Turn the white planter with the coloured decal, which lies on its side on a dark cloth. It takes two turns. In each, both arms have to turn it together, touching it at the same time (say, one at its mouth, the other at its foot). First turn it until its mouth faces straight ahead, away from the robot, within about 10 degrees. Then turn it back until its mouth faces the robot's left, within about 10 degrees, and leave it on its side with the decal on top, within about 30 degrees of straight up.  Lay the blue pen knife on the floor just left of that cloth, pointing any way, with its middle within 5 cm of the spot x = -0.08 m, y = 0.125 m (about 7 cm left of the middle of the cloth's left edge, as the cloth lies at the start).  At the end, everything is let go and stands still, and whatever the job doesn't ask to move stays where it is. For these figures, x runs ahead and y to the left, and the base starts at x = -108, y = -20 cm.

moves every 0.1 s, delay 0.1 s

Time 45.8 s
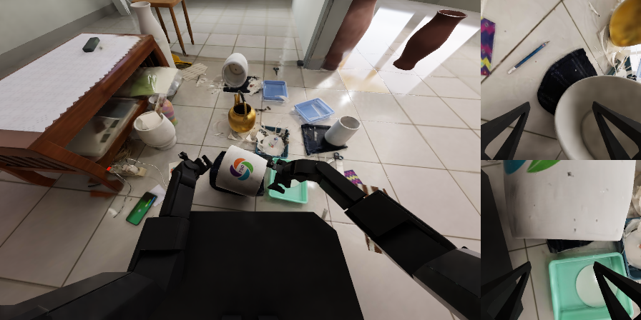C559 R532651313453587516533500594099e602589249 L452656328524586545568452556098e437608231

L515478496498484489500
L512479498498484490500
L511478500498483491500
L512477504498483490500
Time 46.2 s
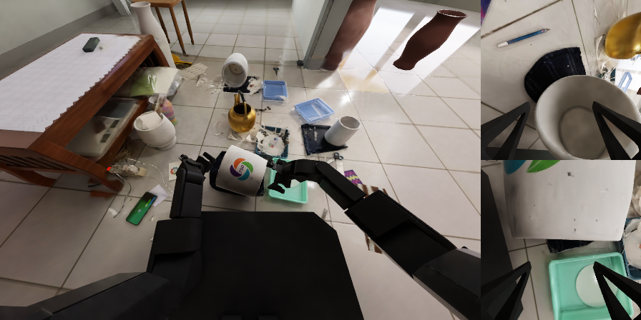C559 R532651313453587516533500594099e602589249 L458650326526586545547449572098e447609231

L512474509499484489500e517500512
L503481509501490494500e504500509
L497489505502497499500
L496497500
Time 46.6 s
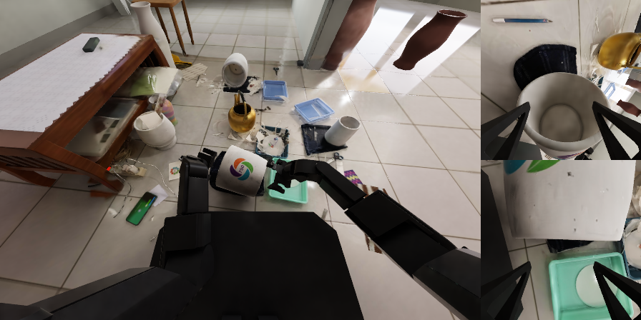C559 R532651313453587516533500594099e602589249 L462645328527584547531447579098e453609233

L497497501
L497497501
L497497501
L497497500
L498499500
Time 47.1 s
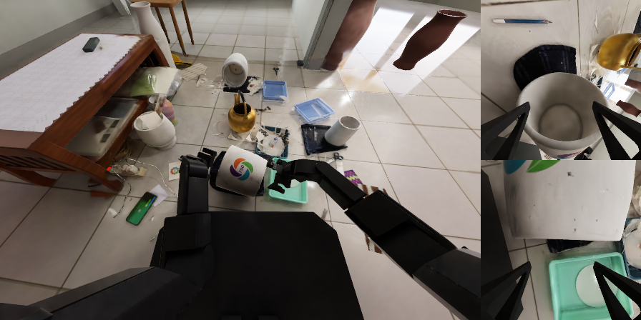C559 R532651313453587516533500594099e602589249 L462644328527584547531446578098e453609233

hold
L499501499
hold
L499501499
L499501499
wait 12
R494501501 L507503500500501500500
R488501503 L514504499500503500500
R482500504500501500500 L522506497500504499500
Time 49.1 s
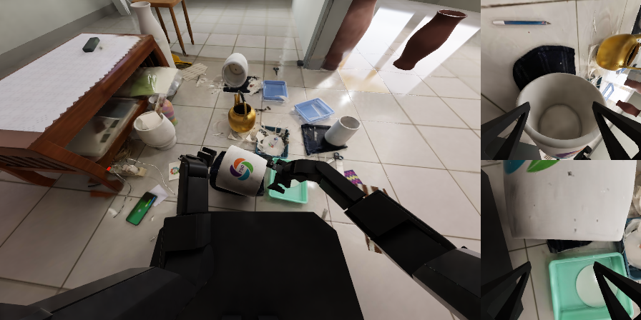C559 R530652313453587516533501594099e600590249 L463643328527584548532445578099e453609233

R481499505 L525508496499503499500e499501499
R486499503 L522509493498502498500e497501498
R491500503 L518508492498503499500
R495501503 L505508493
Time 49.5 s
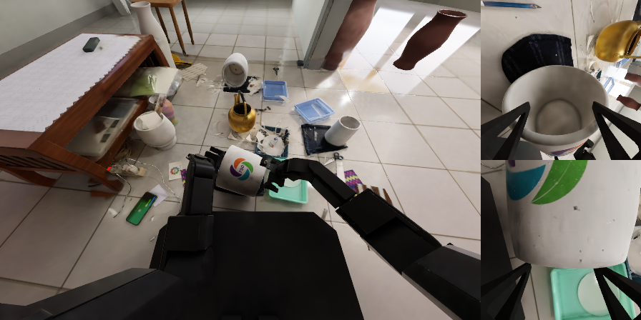C559 R525651314452586516534501594099e597592251 L470643328530583548534444576099e453609234

R494502503 L506507494
R493501503 L509506494e494501498
R492501503 L511506494e492501498
R491500499501504501500 L511505498499507499500
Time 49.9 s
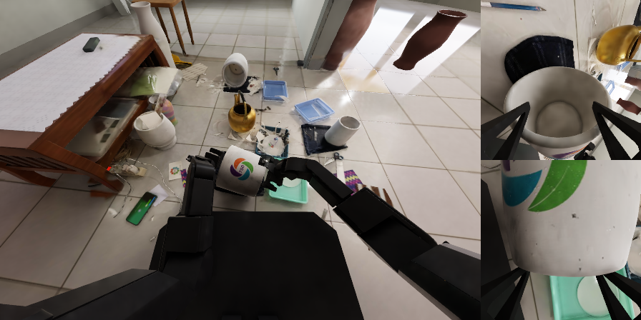C559 R524652315454587516534501594099e596593251 L470644328528583548534445576099e451609234

R490500495501508501500 L509506503498509499500
R485499488500513502500 L509505511498515499500
R480496484500516503500 L511507516498519499500
R477495484501518504500 L511508517498521499500
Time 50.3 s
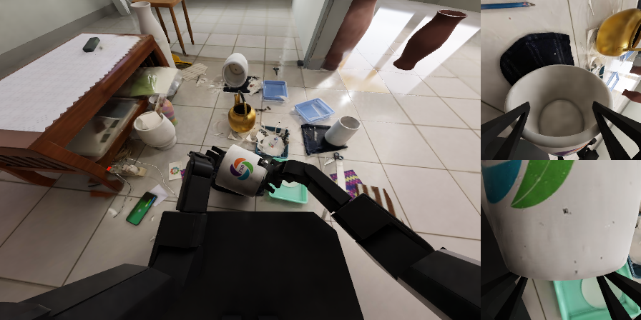C559 R523653313460589523550500586100e593596245 L471644332535583543546444569099e442607240

R476493485502518504500 L512508516497520500500e473489534
R478492488502518504500 L513508515497520500500e477488534
R478492490502519504500 L514508515497521500500
R478492492502519504500 L515509514497519499500
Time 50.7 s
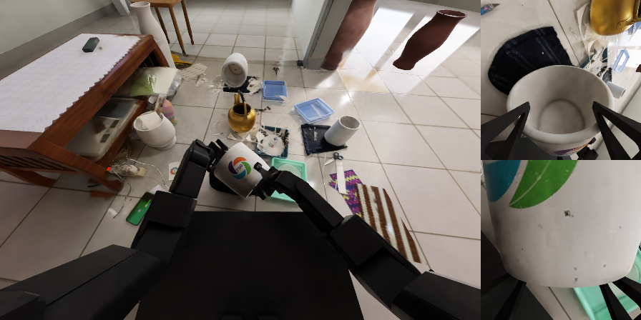C559 R518654307468589534571499570100e584602232 L474643340545583532564445553099e432603253

R478492493502519504500 L517509513497519500500
R478492494502519504500 L517509511497520500500
R477492495502519504500 L518509510496520500500
R477491497502518504500 L518510509496519500500
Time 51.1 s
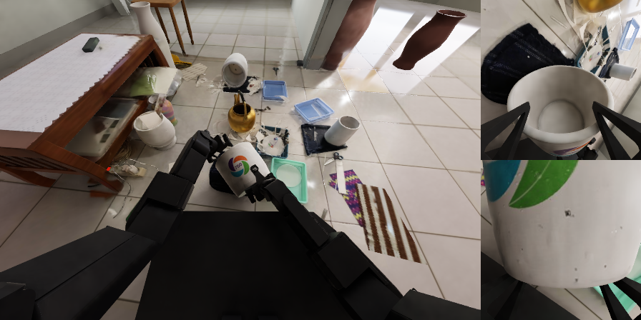C559 R513654304478588542587498549100e572607223 L479643347552583519576445534099e429596266

R477491499502519503500 L519510508496519500500
R478491501502519503500e454506485 L519510507496519500500
R478492502502517504500 L519510505496518500500
R485492504502512503500 L514510500496511500500
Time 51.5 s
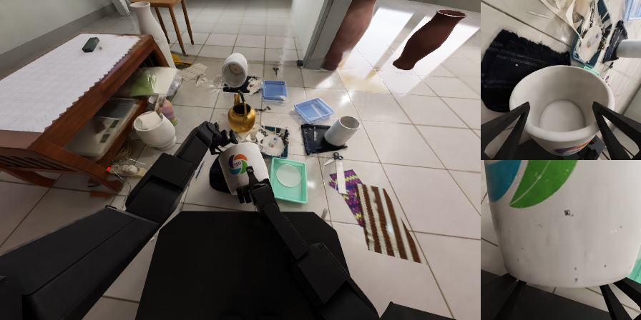C559 R506654302489588546597499525100e557609217 L483643353554584505583446512099e430589277

R490493505502510502500 L517509499496509500500
R494495505502510501500e489501505 L521508497497510499500
R493495504502510502500e491501508 L523508496496510499500
R494495506502507500500 L520507495496509499500
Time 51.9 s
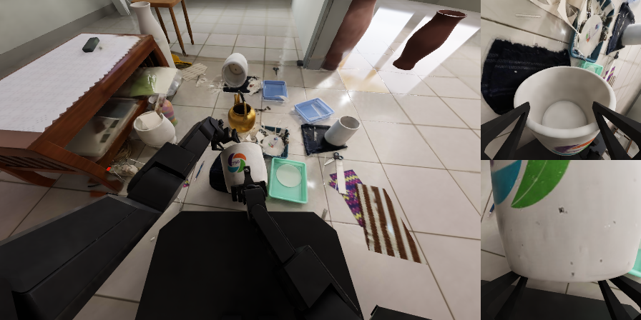C559 R503653302494588548599500513100e550609216 L485643355554584500584447503099e431585284

R495495507502505500500 L515508495496506499500
R493495508502506501500 L515508495496506499500
R494495507502507501500e496501513 L516508495496507499500e510490514
R495495507502508501500e498501516 L517508495496507500500e511488515
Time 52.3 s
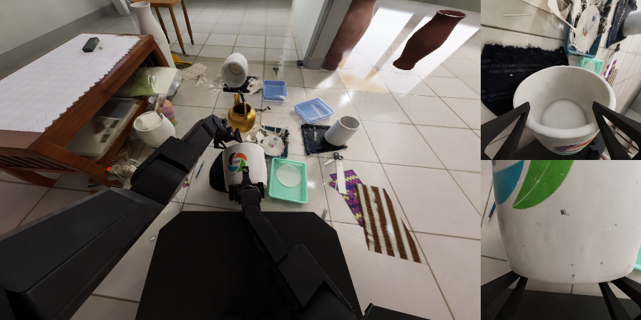C559 R501653301498588548600500504100e547609217 L488643356554584494584446496099e434582288

R497495509503502500500 L512508494497505501500
R501495508 L510508493497502500500
R503496507 L510508492
R503495507 L510508492
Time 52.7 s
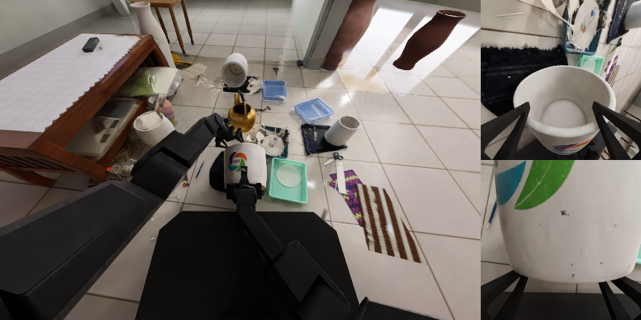C559 R499653302500588548600500500100e546609220 L489643356553584491584447493099e435578291

R503495507 L510507492
R502495507 L510507492
R502495507 L510507492
R502495507 L510507492
R505495506502496500500 L505507490498497499500
R508495506502492500500 L501507488498493499500
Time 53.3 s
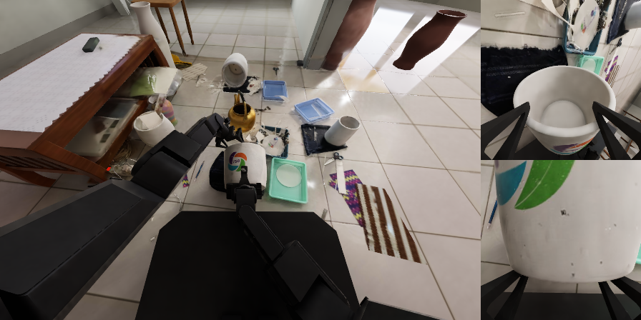C559 R499653302499588548600501501100e549609220 L489644357552585492585447496099e434580290

R515496506502486499500 L496507484499488498500
R517495507502482500500e548499516 L489507480498483498500
R518495508503480500500e551496519 L488507476498482497500
R518496507503479499500 L490506476499483497500
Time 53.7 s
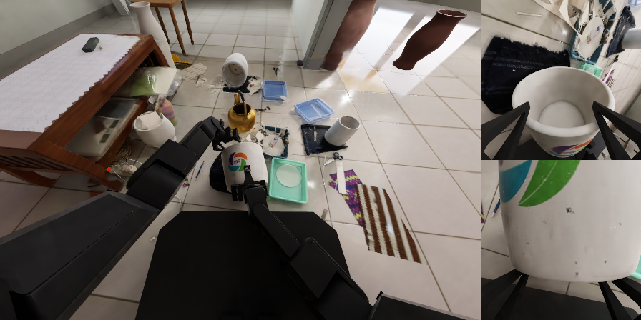C559 R504653303487588546597501524100e562608224 L484643354553585505583447516099e430586282

R517495507502481500500 L491506475500483498500
R516494509502481500500 L491507475499482498500
R514494510502481500500 L493506473499482498500
R514495510502480500500 L495506473499482498500
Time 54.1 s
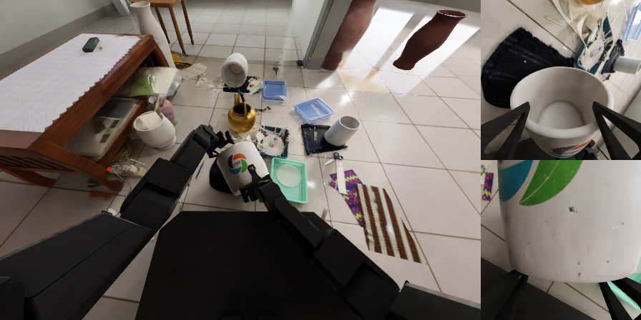C559 R511653305475588541587501550100e578604231 L477644349550584520576446538099e426594268

R513495510502480500500 L498506472499483497500
R514496512502481500500 L500506472499483497500
R515498514502482499500 L504505471499482497500
R515499514502481499500 L509504470499482497500
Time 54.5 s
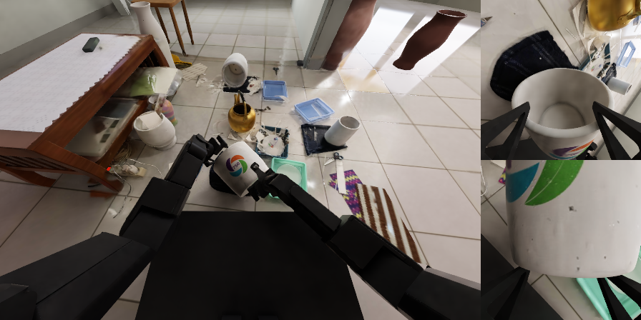C559 R515652308463587533569501573100e590598240 L470644341542584533563446557099e428601255

R514500514501481499500 L512504470499482496500
R513500515501482499500 L514504470499483495500
R512501515500482499500 L514505469498482496500
R510501515500482500500 L513505469498482496500
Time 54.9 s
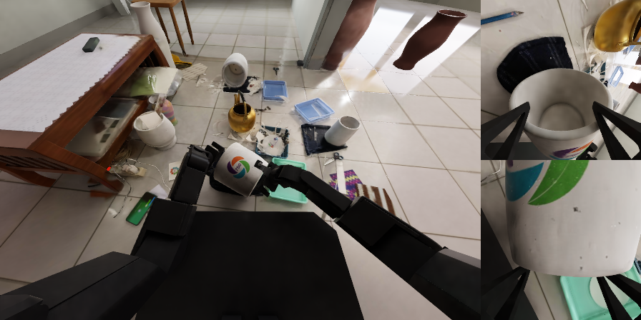C559 R521652313456587523546500589100e598591252 L468644333531584545545445571099e437606242

R509501516500482500500 L515505470498482495500
R506501514499484500500 L516505471498483496500
R504501510499490500500 L516505478498489496500
R502501507500492500500 L516506481498491495500e521502482
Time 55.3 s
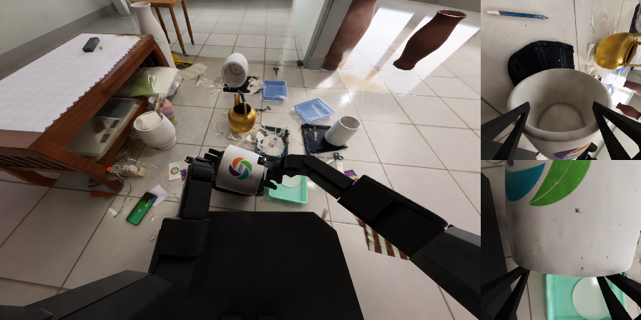C559 R524652319453587513525500597100e599584263 L469643326521583552528444578099e449609231

R499501504500490501500 L513507482497491496500e517501484
R499501505500490500500 L513506481497492497500
R499502505500492499500 L515505485498492496500
R497503503500495500500 L513506486498494496500
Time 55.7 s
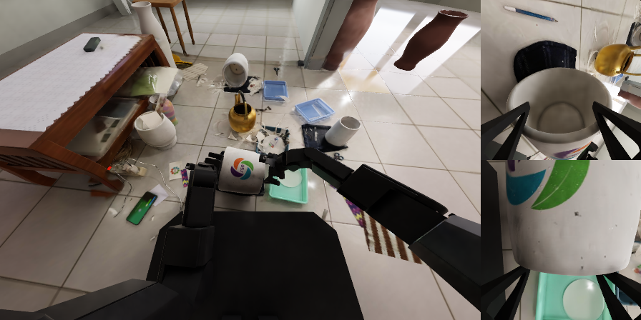C560 R530650320451587507513500599100e604580268 L475643321515583554518444581099e459608225

R495503502499495500500 L511507486498494497500e510500488
R494504501499493500500 L509507486497493498500e508500489
R494504502499493500500 L510506486498495497500
R494505500499496500500 L511504491499497497500
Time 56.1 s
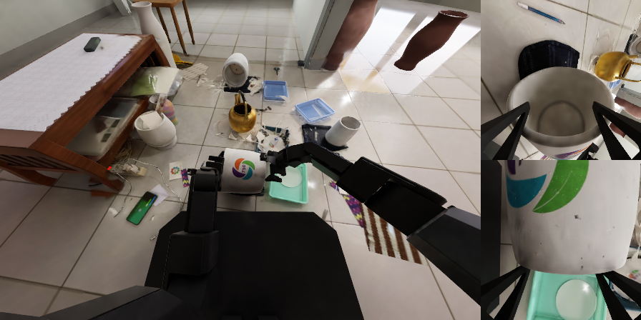C560 R531650322450587503506499600100e603578271 L475644318511583554511444582099e463608222

R494505498 L511503493498499496500
R492505496 L509504495498500497500
R492505495 L508504496498500497500
R492504495 L508504496
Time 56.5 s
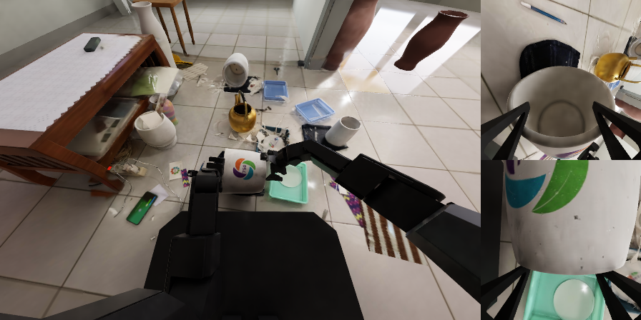C560 R531650322451587502503500600100e603577273 L476643317511583555509444583099e464608220

R492504495 L508504496
R492504495 L508504496
R492503495 L508504496
R492503495 L508504496
R502501495 L497502496
R513499495 L487500496
R527488497499504501500 L471490498499504499500
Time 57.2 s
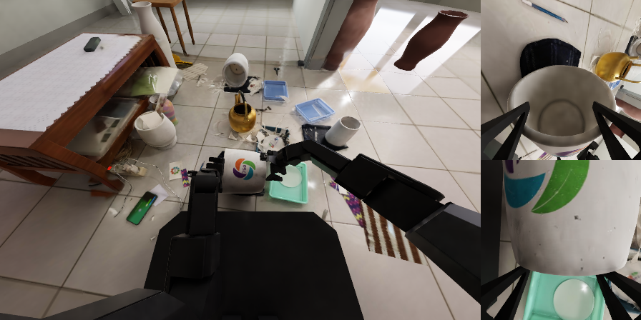C560 R531650322450587502502500600100e605576272 L476644316514584553508446584099e460608221

R541477498500509500500 L457479501501508501500
R545467499501513499500 L452465507504513505500e422496516
R543465499500516498500 L462455510505517504500e420490524
R528461498501515499500 L473449512506519504500
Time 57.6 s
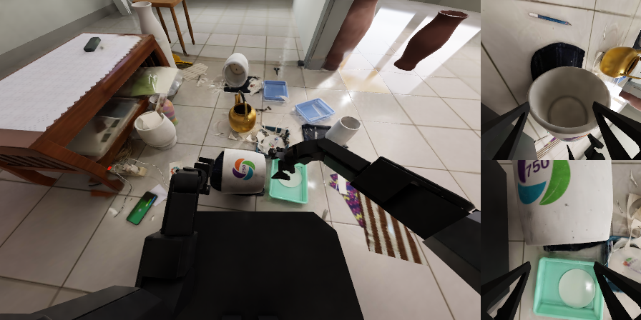C560 R541639321450586507517502599100e612574266 L465636313525585546522449583099e440606224

R521459498501515499500 L477449510505518503500
R517474497501509499500 L487466508504511502500
R515490497502502499500 L489482508505503503500
R514502497 L499495503
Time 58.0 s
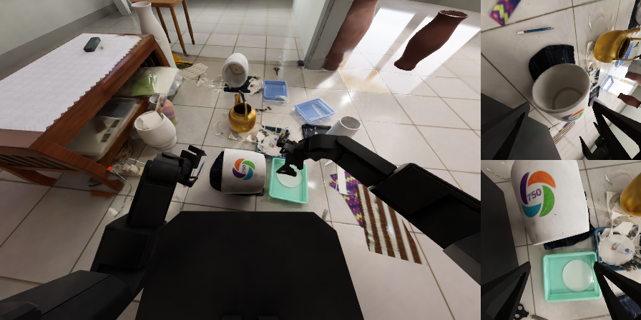C560 R542627321450585514528500596100e618572261 L459624316530584544536447577099e422601232

R515504498499502497500 L500497502
R516504499499502497500 L500497501
R515503499499502498500 L500497501
R513503499 L500497501
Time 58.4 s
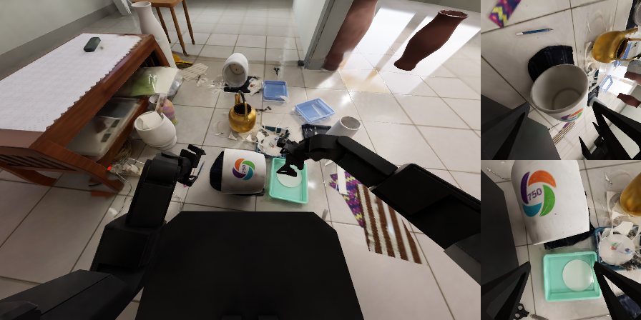C560 R544628321451586514529500596100e619571260 L459623316530584545536446576099e421601232

R509502500
R503501500
hold
hold
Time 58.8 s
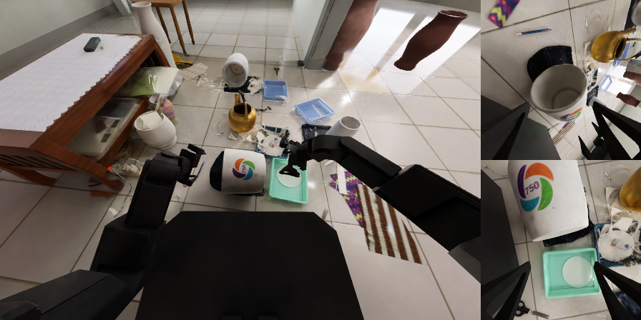C560 R545628321452586515530500595100e620571259 L459623316530584546536446576099e421601232

hold
hold
hold
hold
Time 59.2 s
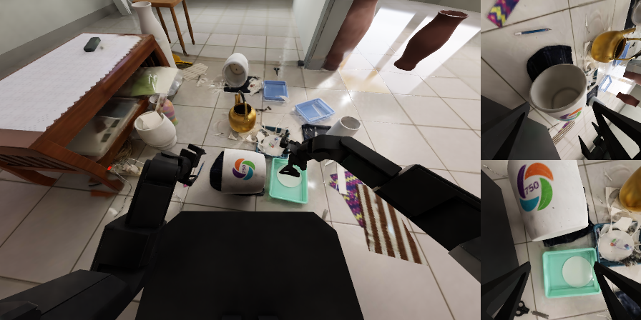C560 R546628321452586515530500595100e620571259 L459623316531584546536445576099e422601232

hold
hold
hold
hold
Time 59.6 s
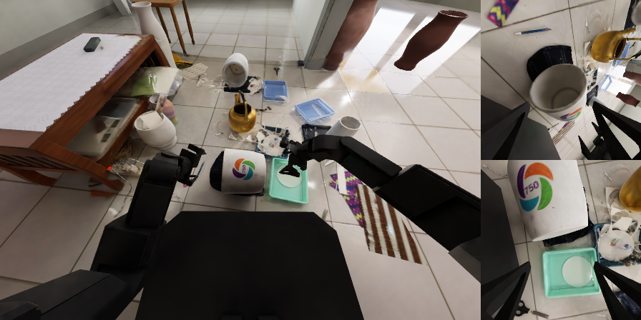C560 R546628321452586515530500595100e620571259 L459623316531584546536445576099e422601232

hold
hold
hold
hold
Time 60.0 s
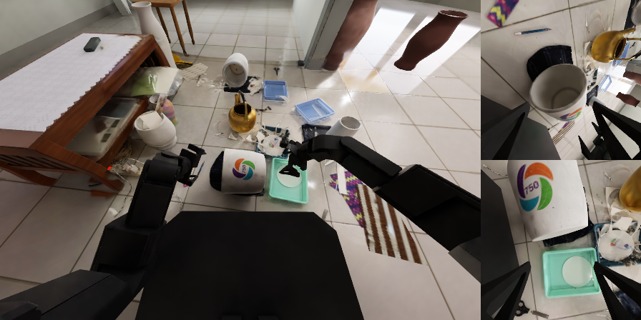C560 R546628321452586515530500595100e620571259 L459623316531584546536445576099e422601232

done
